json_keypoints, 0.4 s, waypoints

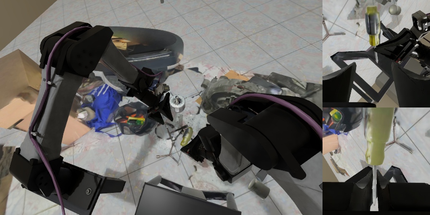R 224 24 178, 30 63 -72, -21 -69 -69, 6. L 316 123 239, -12 -75 -66, 11 -67 74, 64. Camera 83 -15 821, 43 27 -86, 29 -94 -15
{"right": {"points": [188.0, -51.3, 264.4, 227.0, 32.9, 187.2, 221.4, 14.6, 168.9]}, "left": {"points": [330.4, 212.3, 318.1, 321.0, 94.9, 270.3, 311.7, 150.5, 208.6]}}

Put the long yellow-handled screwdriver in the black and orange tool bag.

{"right": {"points": [191.2, -36.8, 281.1, 230.7, 50.0, 207.6, 227.3, 36.9, 193.0]}, "left": {"points": [319.2, 196.1, 307.3, 308.8, 78.0, 261.5, 294.6, 132.8, 199.9]}}
